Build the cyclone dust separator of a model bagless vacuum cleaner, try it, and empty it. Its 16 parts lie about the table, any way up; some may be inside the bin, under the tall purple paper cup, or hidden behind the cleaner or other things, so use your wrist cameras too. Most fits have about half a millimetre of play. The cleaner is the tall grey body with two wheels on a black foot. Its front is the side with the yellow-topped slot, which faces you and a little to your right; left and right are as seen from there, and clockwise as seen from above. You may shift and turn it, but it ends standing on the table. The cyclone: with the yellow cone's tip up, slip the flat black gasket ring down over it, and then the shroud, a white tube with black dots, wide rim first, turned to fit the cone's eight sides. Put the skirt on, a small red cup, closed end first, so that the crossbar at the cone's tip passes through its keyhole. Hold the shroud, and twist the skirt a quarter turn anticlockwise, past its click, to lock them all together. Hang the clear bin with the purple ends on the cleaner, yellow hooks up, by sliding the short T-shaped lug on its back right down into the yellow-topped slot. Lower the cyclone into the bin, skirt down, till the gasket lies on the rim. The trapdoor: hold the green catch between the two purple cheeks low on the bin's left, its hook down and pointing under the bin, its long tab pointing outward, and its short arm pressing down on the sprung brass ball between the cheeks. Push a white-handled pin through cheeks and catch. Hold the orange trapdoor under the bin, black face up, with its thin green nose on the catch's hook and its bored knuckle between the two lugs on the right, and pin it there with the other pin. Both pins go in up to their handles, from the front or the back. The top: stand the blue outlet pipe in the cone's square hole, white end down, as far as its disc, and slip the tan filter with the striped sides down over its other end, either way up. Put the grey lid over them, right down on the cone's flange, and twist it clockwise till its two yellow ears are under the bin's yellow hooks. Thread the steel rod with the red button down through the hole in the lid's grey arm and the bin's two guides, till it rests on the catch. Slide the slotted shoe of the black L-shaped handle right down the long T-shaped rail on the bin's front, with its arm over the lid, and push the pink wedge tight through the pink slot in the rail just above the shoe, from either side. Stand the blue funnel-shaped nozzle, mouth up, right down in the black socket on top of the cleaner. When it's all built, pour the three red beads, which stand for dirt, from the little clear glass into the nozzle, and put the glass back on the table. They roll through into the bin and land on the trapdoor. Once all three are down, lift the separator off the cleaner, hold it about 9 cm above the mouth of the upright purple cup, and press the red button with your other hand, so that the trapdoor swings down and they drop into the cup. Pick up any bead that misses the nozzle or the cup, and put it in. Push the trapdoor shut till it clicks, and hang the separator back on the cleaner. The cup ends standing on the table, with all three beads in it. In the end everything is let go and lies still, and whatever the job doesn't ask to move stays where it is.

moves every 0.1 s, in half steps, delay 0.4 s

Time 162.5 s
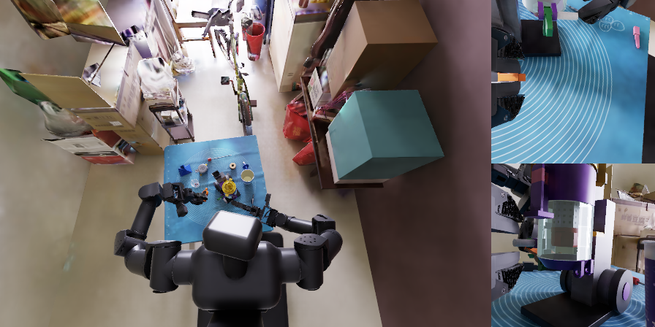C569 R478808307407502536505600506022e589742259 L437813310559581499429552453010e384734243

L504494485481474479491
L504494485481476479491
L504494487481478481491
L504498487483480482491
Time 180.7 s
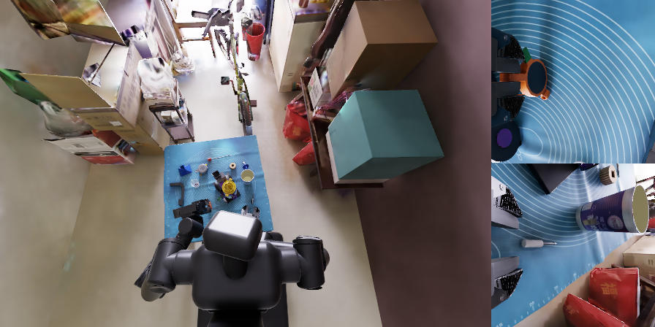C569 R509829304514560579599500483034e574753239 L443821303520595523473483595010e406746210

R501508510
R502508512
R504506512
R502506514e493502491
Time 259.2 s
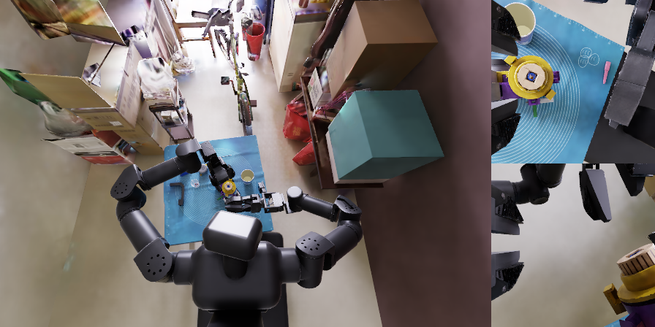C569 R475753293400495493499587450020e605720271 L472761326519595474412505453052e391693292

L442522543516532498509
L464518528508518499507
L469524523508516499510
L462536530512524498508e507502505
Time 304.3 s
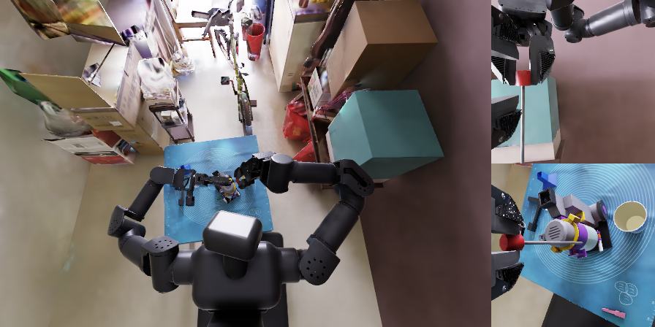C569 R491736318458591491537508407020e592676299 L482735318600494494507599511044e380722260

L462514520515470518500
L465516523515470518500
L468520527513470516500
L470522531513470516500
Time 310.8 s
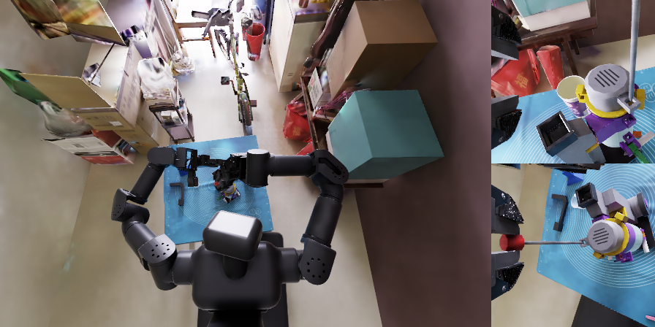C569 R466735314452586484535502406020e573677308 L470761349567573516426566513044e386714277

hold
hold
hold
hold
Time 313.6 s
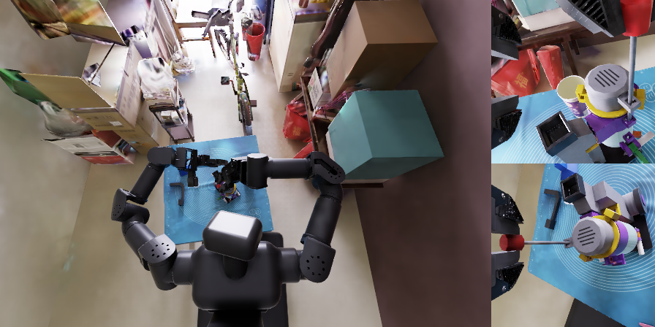C569 R467748315452586483537502407020e574684308 L470761349567573516426566513044e386714277

R502524500
R502526498
R502526498
R502526498
R500526498
R500528498
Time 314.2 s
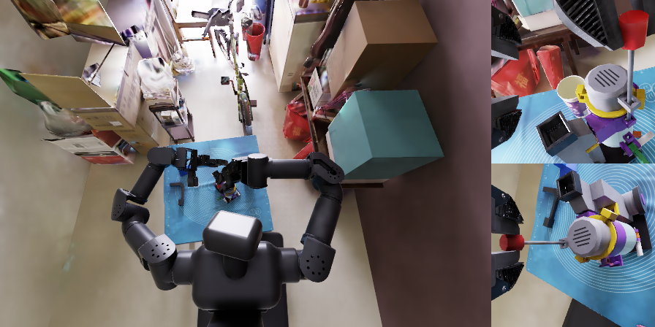C569 R467752315452586482539502408020e574685308 L470761349567573516426566513044e386714277

R502526498
R502516498
R500514498
R500516498
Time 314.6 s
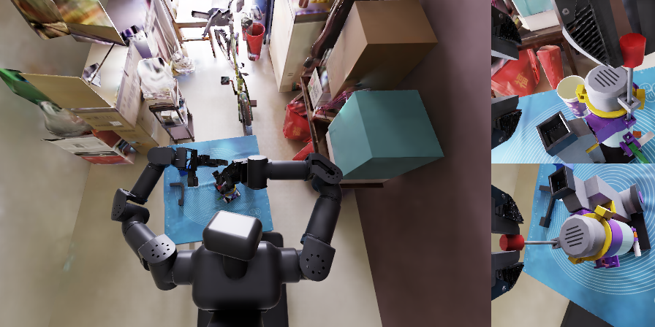C569 R467756315452586482539502408020e574688307 L470761349567573516426566513044e386714277

R502518498
R500512498
R500510498
R500512498
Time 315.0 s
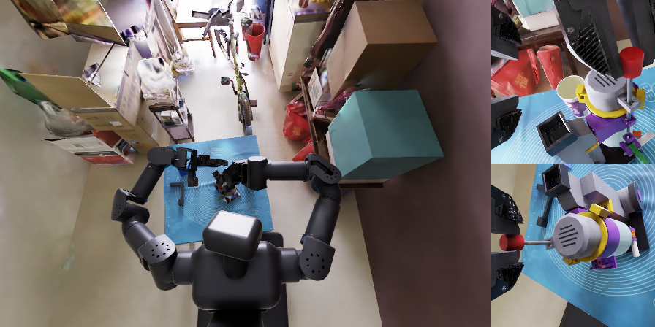C569 R467760315452586482539502408020e574689307 L470761349567573516426566513044e386714277

R502514498
R502514498
R500508498
R500504498
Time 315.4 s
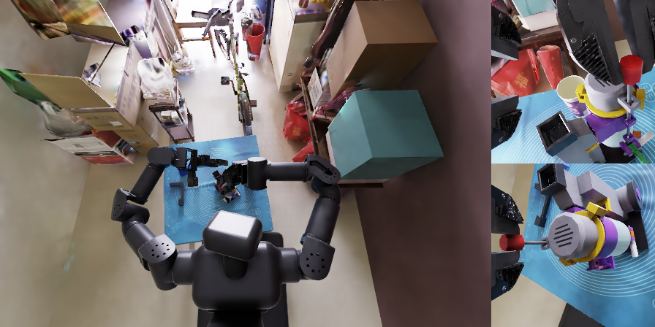C569 R467762315452586482539502408020e574691307 L470761349567573516426566513044e386714277

hold
hold
hold
R502506498
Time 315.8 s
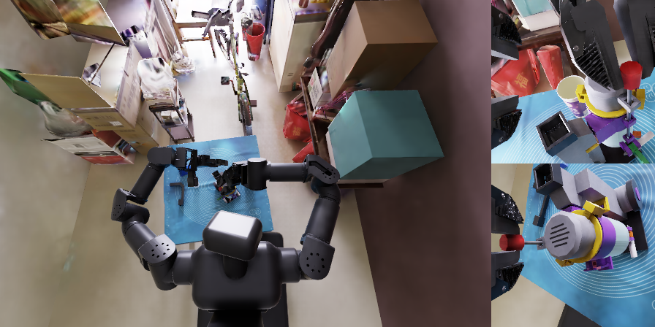C569 R467764315452586482539502408020e574691307 L470761349567573516426566513044e386714277

R502510498
R502516498
R502518498
R502514498
R500512498
R500514498
R502514498
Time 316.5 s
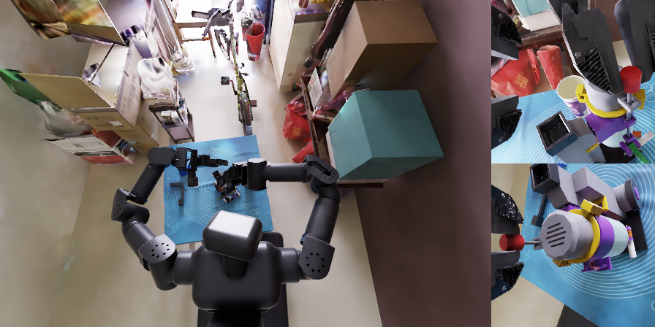C569 R467766315452586482539502408020e574692307 L470761349567573516426566513044e386714277

R502512498
R502512498
R502508498
R502504498
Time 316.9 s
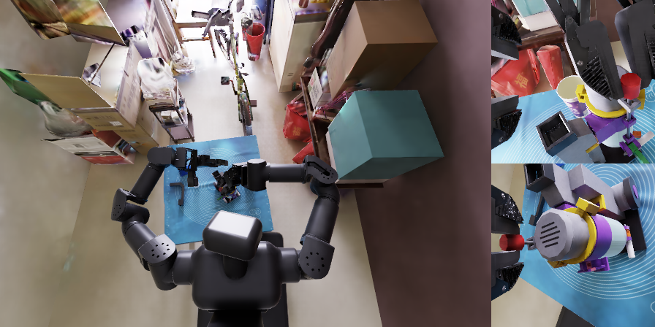C569 R467768315453586482539502408020e574694307 L470761349567573516426566513044e386714277

hold
hold
hold
R500502498500502500514
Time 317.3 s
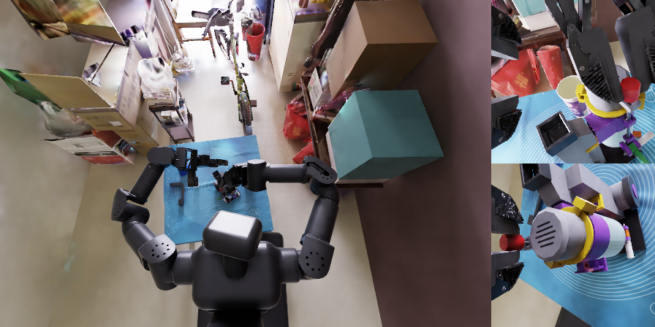C569 R467770315452586482539502408020e574694307 L470761349567573516426566513044e386714277

R500502498500502500514
R500498498500500500512
R498496502502500500506
R499496504
R497494505
R497494505
R497494505
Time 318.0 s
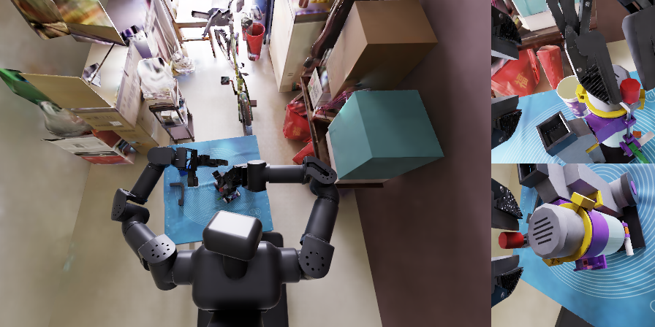C569 R467771315453586482538501408031e574695307 L470761349567573516426566513044e386714277

R497494505
R497494505
R497494505
R496494503
R498496502
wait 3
R507484505
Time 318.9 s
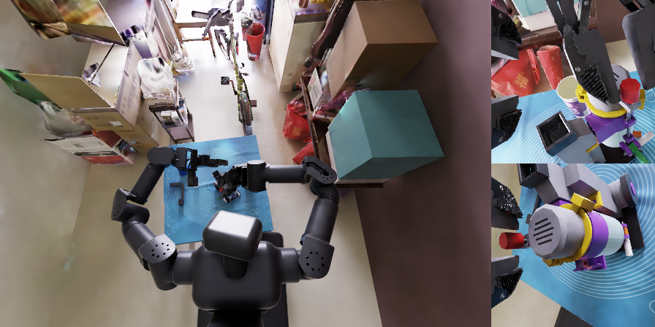C569 R467770315453586482538502408032e574694307 L470761349567573516426566513044e386714277

R513470508
R522456511
R526450510
R516468510
R505490505
L494498485495486493500
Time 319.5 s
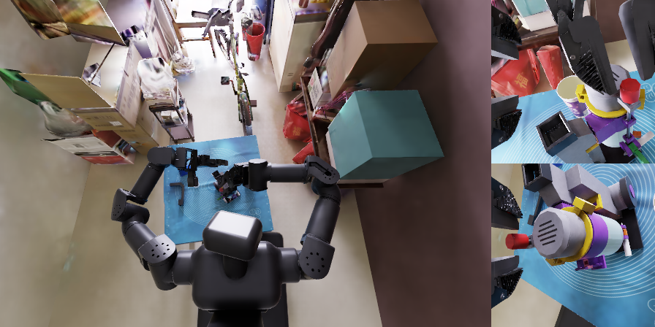C569 R469766316453586482538502408032e576692306 L470761349567573516426566513044e386714277

L488494472490472485500
L478500461487468484500
L478502461487468484500
L474508461485468484500
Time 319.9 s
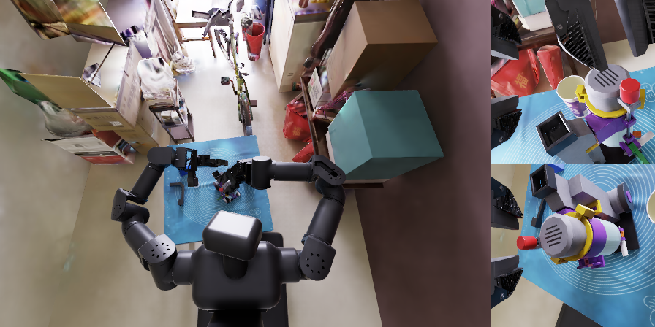C569 R471761317453586483538502408032e578689306 L470760349567572517426567511044e384714275

L472512462485468484500
L468514462485468484500
L468516460485468484500
L464522461485468484500
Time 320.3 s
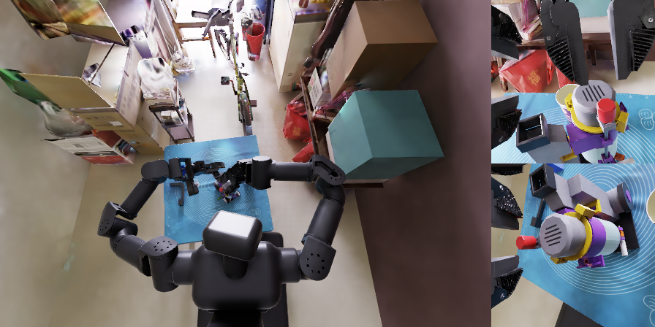C569 R472761317453586482538502408032e578689306 L467759343571565527435575489044e375714260

L464526459485468484500
L460530461486468486500
L460532460484470486500
L458536460484470486500
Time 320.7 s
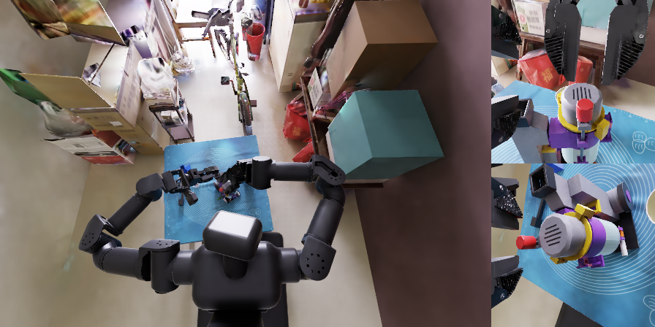C569 R472761317453586482538502408032e578689306 L460761337571559538451581468044e367705246

L456536462484468484500
L454540462484468484496
L454542462484468486500
L452542465484468486495
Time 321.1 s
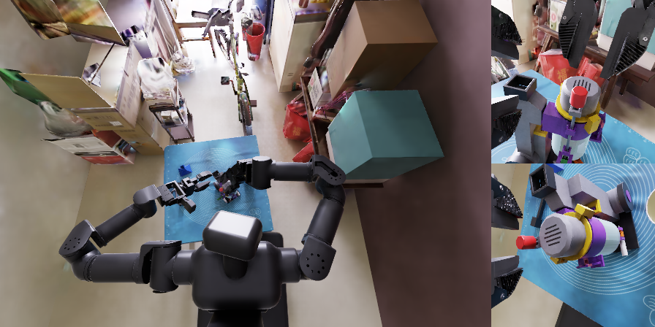C569 R472761317453586482538502408032e578689306 L452765331568554550470582451044e363690240

L453540467485468484500
L451542469485468484500
L449546469484468484500e501492506
L451544469485468484500e501498506
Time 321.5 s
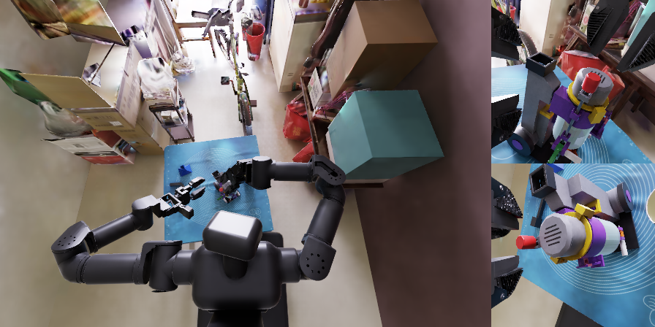C569 R472761317453586482538502408032e578689306 L443772325561552560494579438041e362681239

L453544469486468486500
L453544471485468484500
L453544473485468482500
L452546475485468484500
